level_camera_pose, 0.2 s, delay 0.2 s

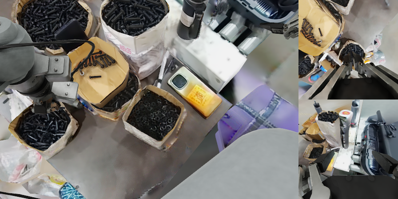R 280 684 435, -69 59 42, 53 2 85, 100. L -223 779 225, 0 100 -2, -3 -2 -100, 5. Camera 964, 0 95 30, 100 0 0
R570671359431559542553502585100 L444695306500600498497498400005

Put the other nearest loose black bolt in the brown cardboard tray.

L462694326500600500502500400000
